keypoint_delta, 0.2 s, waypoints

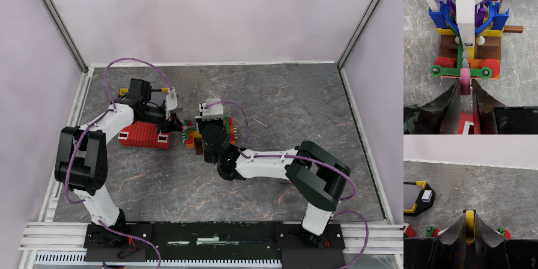R 2 754 531, -7 1 100, 100 -3 7, 9. L -101 843 527, 85 51 11, 12 1 -99, 11. Camera 956, -3 86 50, 100 3 0

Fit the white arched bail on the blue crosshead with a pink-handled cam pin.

R499495501509500500492501499 L500504500498503509501503487
